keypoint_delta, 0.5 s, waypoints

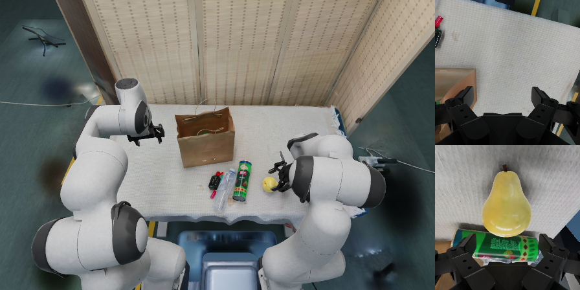R 280 1125 525, -64 77 -2, 2 0 -100, 85. L -278 875 583, 0 100 -1, -98 -1 -18, 79. Camera 1205, 1 84 55, 100 -1 0

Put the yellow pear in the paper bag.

R500543501501501506500500497 L500500500499500500499500500
